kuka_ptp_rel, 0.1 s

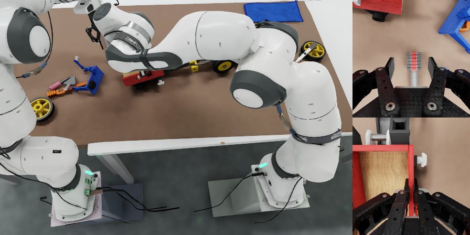R joints 64 32 -10 -83 -8 102 137, 384 97 95, 6 -30 -95, -98 -21 1, 8. L joints -9 22 -10 -97 -7 101 153, 550 274 91, -36 -12 -93, -31 95 -1, 58. Camera -235 17 914, 44 -3 -90, -6 -100 0

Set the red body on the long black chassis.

R: PTP_REL {A1 0.01, A2 -0.03, A3 0.00, A4 -0.05, A5 0.00, A6 0.00, A7 0.00}
R: GRIP(0.5)
L: GRIP(58.4)
